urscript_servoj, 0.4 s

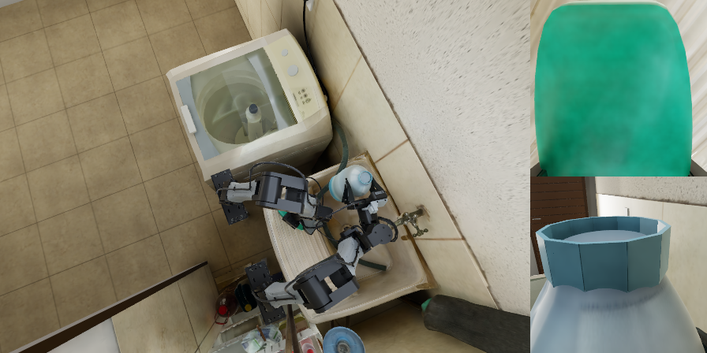R joints 11 119 61 65 -69 9, 424 52 376, 17 98 5, 98 -17 -3, 77. L joints -33 121 51 -28 8 27, 209 27 77, -19 -4 -98, -85 -50 18, 57. Camera 80 9 1233, 8 19 -98, 93 -37 0
servoj([0.1848, 2.0712, 1.0662, 1.1339, -1.2047, 0.1486]) # right
rq_move(56) # right
servoj([-0.5801, 2.1169, 0.8952, -0.4843, 0.1335, 0.4780]) # left
rq_move(108) # left

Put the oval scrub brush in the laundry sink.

rq_move(151) # right
servoj([-0.5919, 2.1826, 0.8892, -0.4275, 0.1539, 0.4563]) # left
rq_move(135) # left
